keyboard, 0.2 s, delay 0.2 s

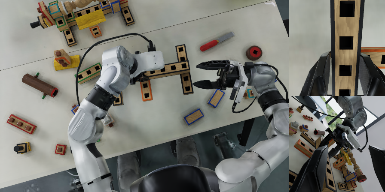R 143 616 160, -100 -8 -3, 4 -78 62, 50. L 9 721 194, 43 90 3, 13 -3 -99, 31. Camera 834, 0 99 17, 100 0 0

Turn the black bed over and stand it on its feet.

R> d1 w1 L> d7 f17 s9 e1 j2 x31
